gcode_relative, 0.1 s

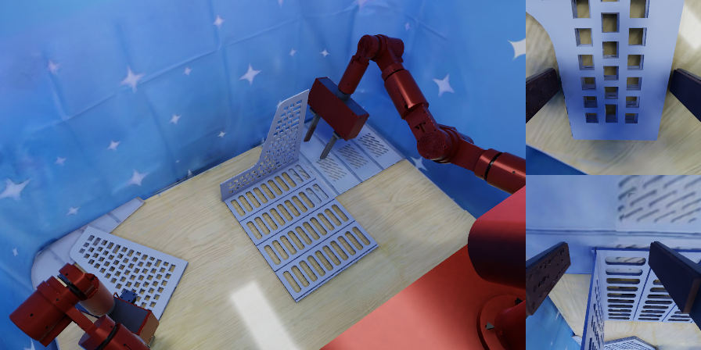R 557 -267 68, 3 32 -95, -100 -3 -4, 66. L 380 349 21, 3 1 -100, -79 -61 -3, 94. Camera 43 229 852, 51 -32 -79, -53 -85 0

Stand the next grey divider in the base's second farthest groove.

T1 G91 G1 X0.0 Y0.0 Z0.0 A0.0 B0.0 C0.0 S66.1
T2 G91 G1 X0.0 Y-0.1 Z1.1
